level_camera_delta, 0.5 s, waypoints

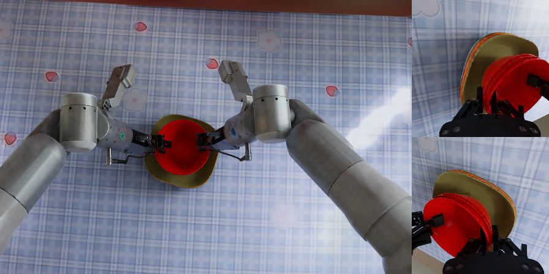R 1 1113 231, -41 91 -2, 91 42 3, 8. L -97 1112 227, 43 90 1, 90 -43 3, 10. Camera 1178, 0 98 22, 100 0 0

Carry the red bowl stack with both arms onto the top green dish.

R500507500500500500492 L499509499500500501490
